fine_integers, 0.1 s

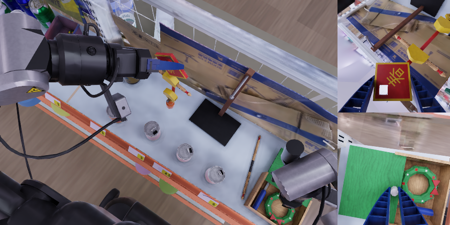R 387 -314 57, 5 -34 -94, -99 -15 -1, 15. L 421 136 364, 63 -60 -49, 11 70 -71, 65. Camera 201 4 843, 25 15 -96, 52 -85 0
38696,-31416,5655,21880,-18901,3913,1477,42066,13650,36374,-2185,22502,-9962,6481

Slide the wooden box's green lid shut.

37184,-31262,5656,21913,-18884,3888,890,42070,13655,36395,-2170,22491,-9951,2411
